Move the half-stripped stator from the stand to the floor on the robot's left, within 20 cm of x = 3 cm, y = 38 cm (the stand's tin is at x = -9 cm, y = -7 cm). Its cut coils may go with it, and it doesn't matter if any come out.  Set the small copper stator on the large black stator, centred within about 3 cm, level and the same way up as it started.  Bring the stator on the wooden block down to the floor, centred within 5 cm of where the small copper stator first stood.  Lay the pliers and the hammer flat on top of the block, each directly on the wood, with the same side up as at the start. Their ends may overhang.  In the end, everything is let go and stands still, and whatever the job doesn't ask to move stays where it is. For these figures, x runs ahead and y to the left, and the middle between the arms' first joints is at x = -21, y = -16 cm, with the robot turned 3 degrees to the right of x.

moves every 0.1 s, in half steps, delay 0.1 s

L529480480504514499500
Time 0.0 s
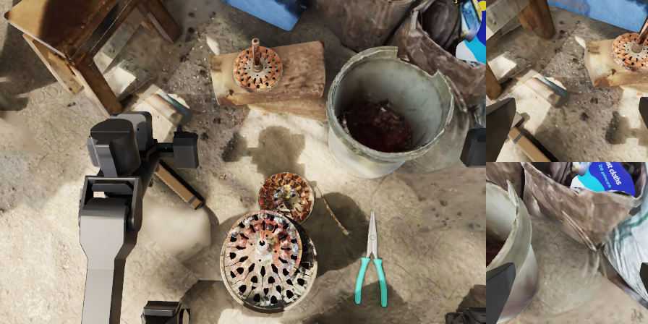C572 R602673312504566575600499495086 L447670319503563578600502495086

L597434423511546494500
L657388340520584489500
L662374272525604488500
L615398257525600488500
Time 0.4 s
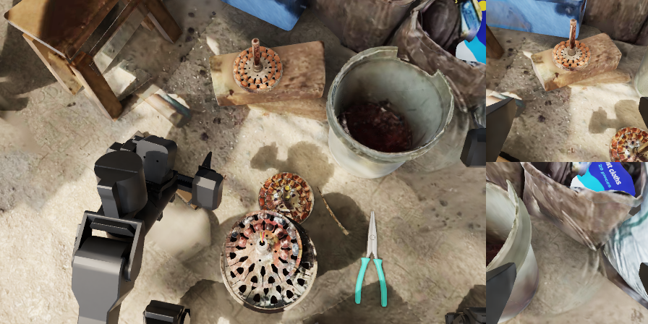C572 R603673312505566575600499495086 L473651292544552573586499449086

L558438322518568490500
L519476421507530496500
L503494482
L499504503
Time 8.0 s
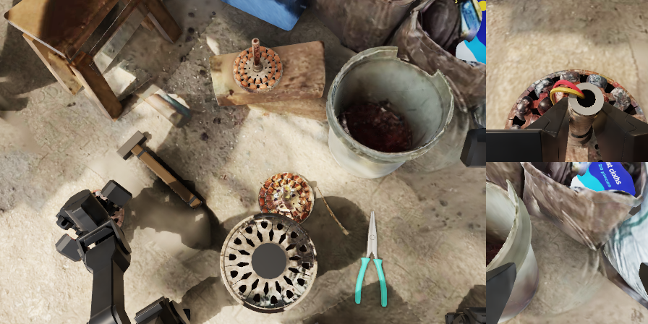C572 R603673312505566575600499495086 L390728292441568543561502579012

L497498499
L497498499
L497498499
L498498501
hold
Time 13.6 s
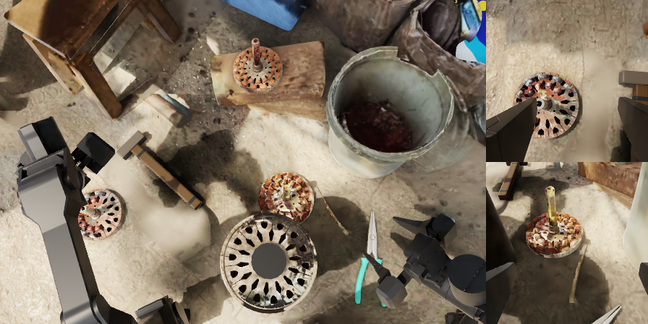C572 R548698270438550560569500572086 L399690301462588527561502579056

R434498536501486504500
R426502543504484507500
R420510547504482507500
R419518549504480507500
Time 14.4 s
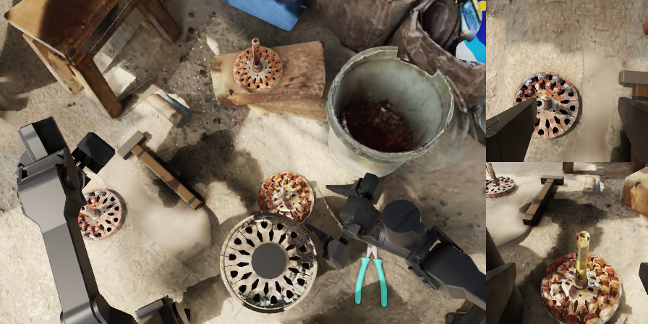C572 R520706287421543545550501587086 L399690301462588527561502579056

R458536526504486505500
R470530518503490503500
R485518513503494503500
R494506506
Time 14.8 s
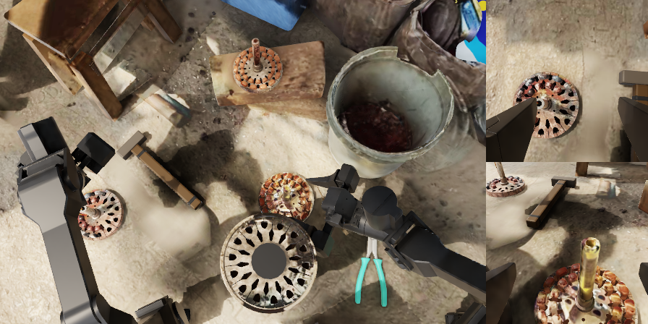C572 R514712291417539539543501590086 L399690301462588527561502579056

hold
hold
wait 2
R495504510500500500490
R491512518500500500490
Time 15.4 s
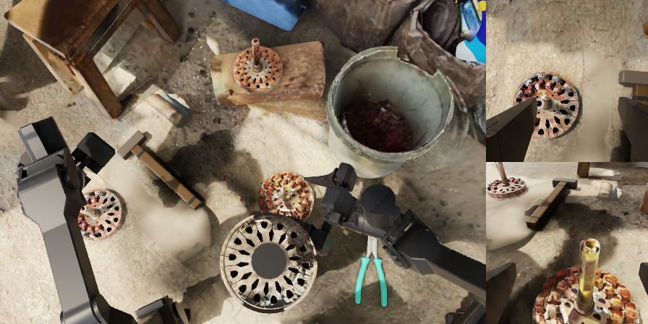C572 R513712292416539539543502590080 L399690301462588527561502579056

R488516521500498500486
R488516521500498500495
R485516519500498500486
R485516519
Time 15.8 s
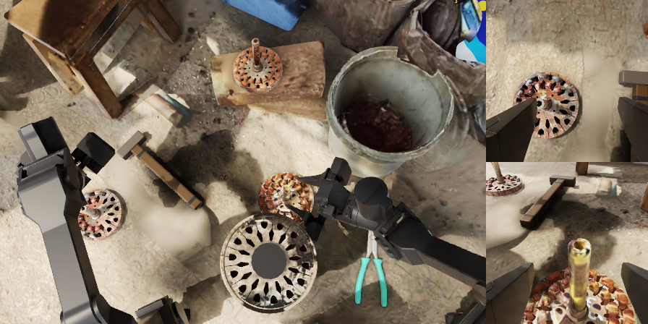C572 R511716296416539538542502591063 L399690301462588527561502579056

R486520515500498500485
R485520513500500500495
R483518512500500500486
R485522511
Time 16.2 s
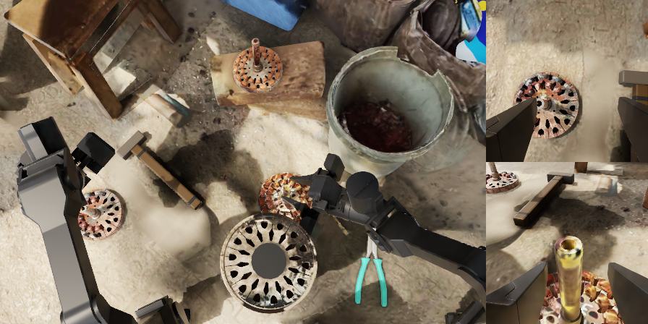C572 R508720299416539538542502591044 L399690301462588527561502579056

R490512507500500500460
R497504503500500500466
R501500502500500500474
R504500505502502499487
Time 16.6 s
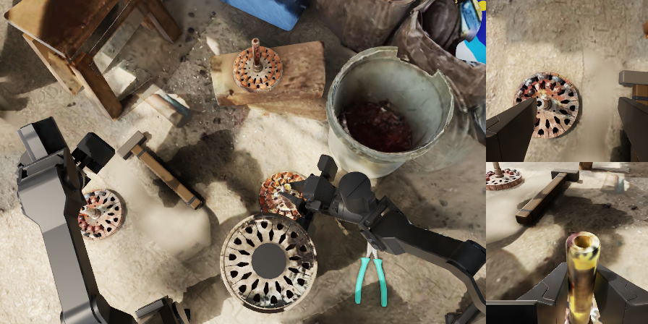C572 R506721298415539536540502592013 L399690301462588527561502579056

R502498506502502499487
R503500503500502500487
R512496498
R520492489500504500490
R522490484500506500490
R519488481
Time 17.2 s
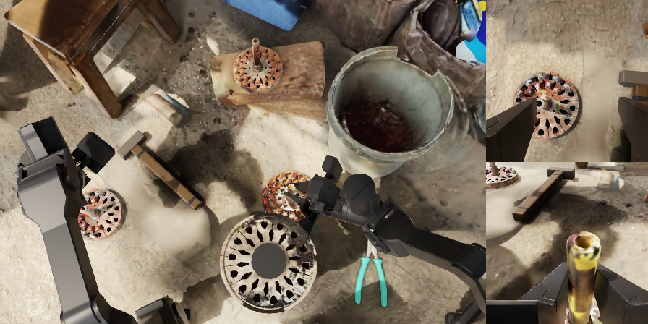C572 R509721297417540538542501591013 L399690301462588527561502579056

R519486481501504502490
R520482485503506501490
R522482484503506501490
R522480484501504502490
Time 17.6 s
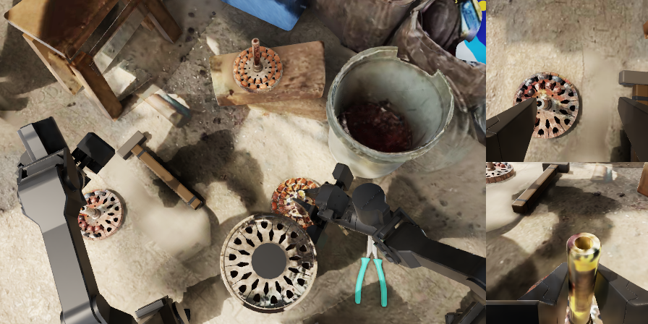C572 R514721293420543542547502588013 L399690301462588527561502579056

R520476485501504504490
R519474486503506503490
R519474486506506504490
R512476492504504505490
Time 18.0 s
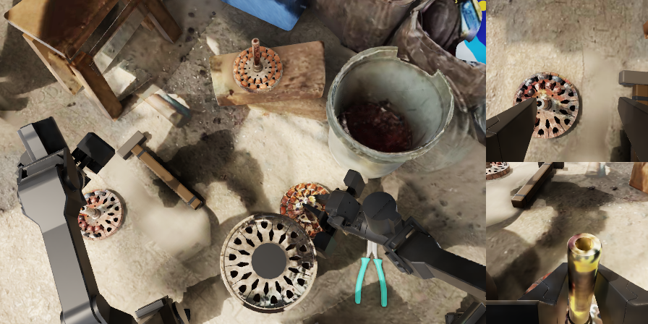C572 R519720290422543545550501586013 L399690301462588527561502579056

R531450484503508503490
R553416475503516503490
R554390478506520504490
R542384487504520505490
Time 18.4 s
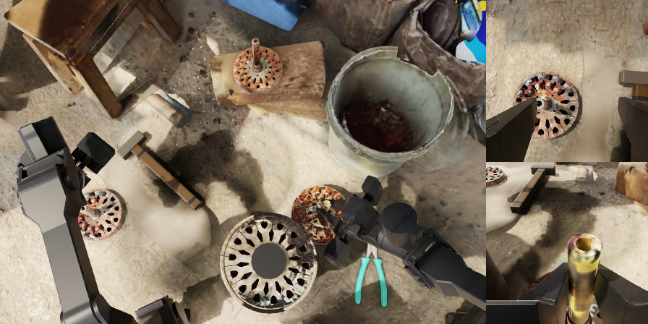C572 R528709286427544552559501581013 L399690301462588527561502579056

R525374494504516505490
R517368495506516504490
R510368493505516503490
R507370489503516503490
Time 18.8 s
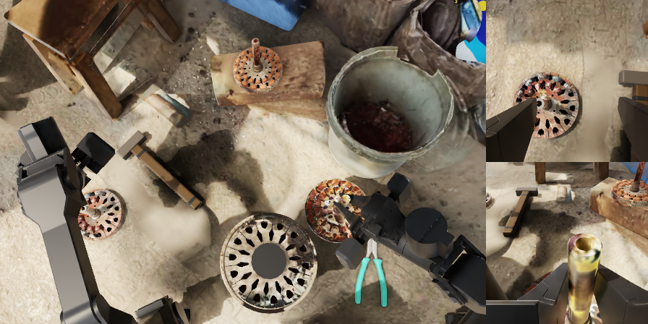C572 R531689285433544560566499575013 L399690301462588527561502579056

R504372486504516505490
R503370484504516505490
R499372477504514505490
R498376473503516503490
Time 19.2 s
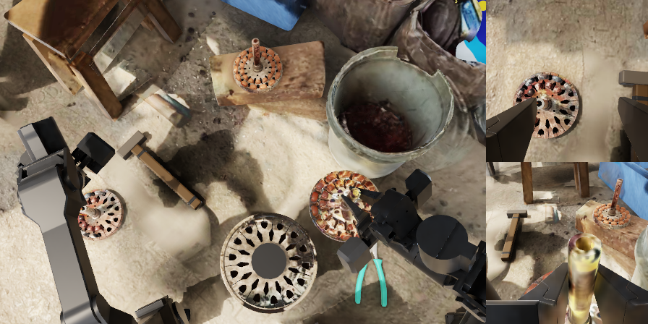C572 R531663282441543568575498566013 L399690301462588527561502579056

R498396473504514505490
R498418475504510505490
R500452487503506503490
R501474497
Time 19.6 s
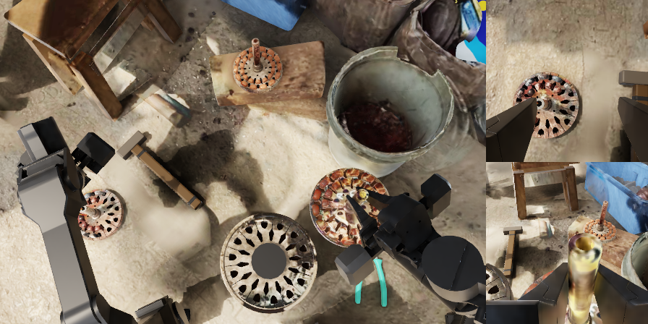C572 R530650278446542573579496561013 L399690301462588527561502579056

R502484499
R504486499
R503484497502500506490
R504484499502500506490
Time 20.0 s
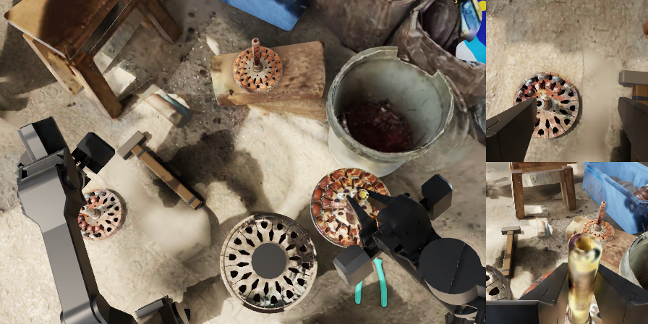C572 R530649278447542573580496560013 L399690301462588527561502579056

R502488499
R499496498
hold
hold
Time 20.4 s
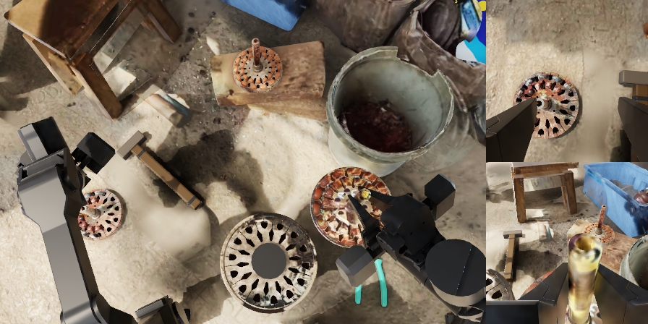C572 R530648278446541574580497561013 L399690301462588527561502579056

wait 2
R453502484500486500490
R348508438500458500490
R269520381500436500490
R298526374498442501490
R407514431500472500490
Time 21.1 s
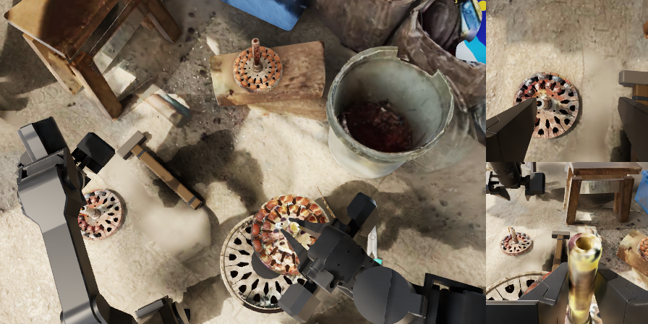C572 R494652258423542549553498585013 L399690301462588527561502579056

R484498488
R506498506
hold
hold
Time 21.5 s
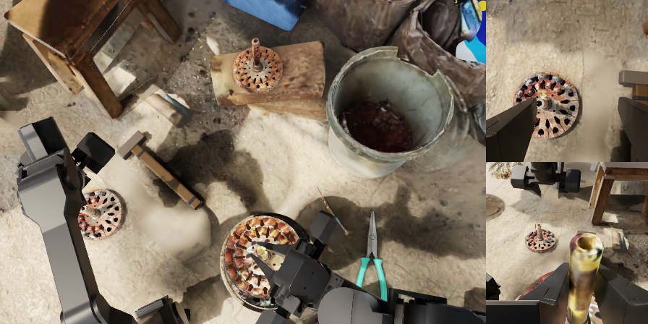C572 R493652258424541550553496585012 L399690301462588527561502579056

hold
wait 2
R497506499
R498514501
R500516500
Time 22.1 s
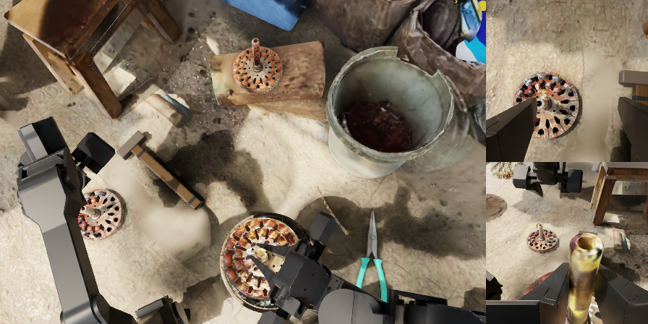C572 R493652258423540549553497585012 L399690301462588527561502579056

R500516500
R498514501499500498540
R497512499499500498540
R497512499499500498538
